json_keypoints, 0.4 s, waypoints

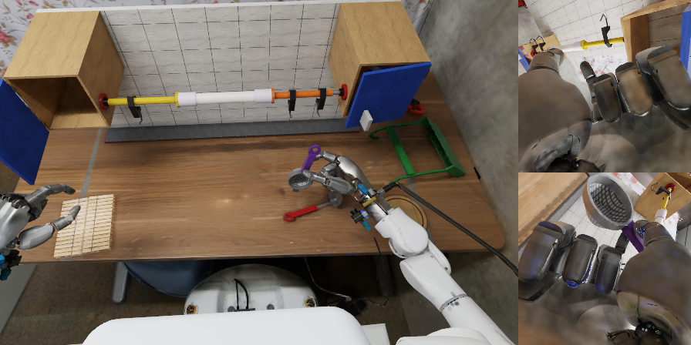R 450 -153 209, 11 99 -5, -97 12 22, 10, tips -40 -156 236, -38 -172 236, -19 -147 138, 2 -149 134, 22 -156 126. L 345 357 290, 63 -62 -47, 68 16 71, 25, tips -71 151 225, -70 184 225, -35 155 128, -17 158 123, 1 165 116. Camera 19 -17 903, 52 -2 -85, -5 -100 0
{"right": {"points": [436.6, -272.0, 214.9, 464.6, -154.7, 205.7, 436.0, -151.1, 212.3], "thumb": [-39.6, -155.6, 235.8], "index": [-38.1, -172.0, 236.0], "middle": [-18.6, -147.3, 138.3], "ring": [2.3, -149.5, 133.8], "little": [22.3, -156.3, 125.7]}, "left": {"points": [269.1, 430.6, 346.1, 360.4, 360.4, 305.7, 329.6, 353.2, 273.7], "thumb": [-70.9, 150.8, 224.9], "index": [-70.1, 184.2, 225.4], "middle": [-35.3, 155.4, 127.6], "ring": [-16.7, 158.1, 123.4], "little": [1.5, 164.8, 116.5]}}

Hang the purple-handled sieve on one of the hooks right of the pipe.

{"right": {"points": [529.2, -308.2, 226.5, 545.9, -192.1, 199.4, 525.9, -190.8, 200.0], "index": [-38.0, -171.8, 235.9], "ring": [2.3, -149.6, 133.7]}, "left": {"points": [269.3, 429.6, 343.6, 361.2, 359.6, 303.4, 328.9, 352.2, 270.1], "thumb": [-70.9, 151.0, 224.8], "index": [-70.0, 183.9, 225.3], "ring": [-16.7, 158.0, 123.5]}}
